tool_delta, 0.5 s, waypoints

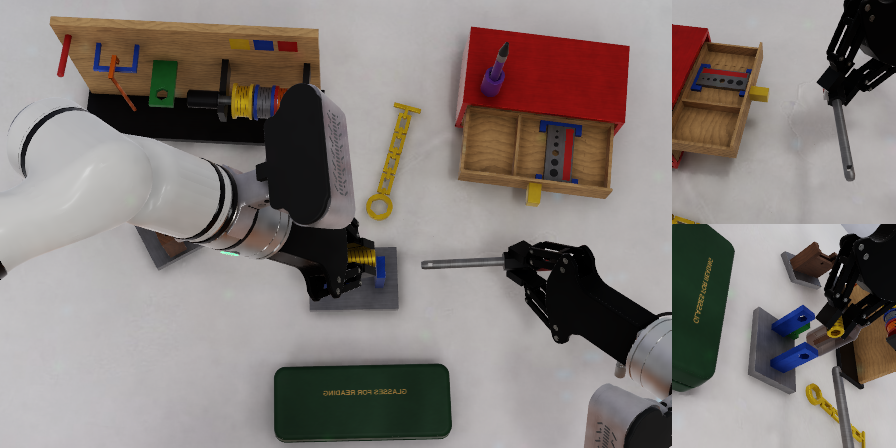R 164 826 189, -56 56 60, -3 -74 67, 16. L 21 827 195, 54 84 1, 3 -1 -100, 16. Camera 916, 0 96 26, 100 0 0

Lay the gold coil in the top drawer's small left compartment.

R500528472497503473493 L549452521519499496495
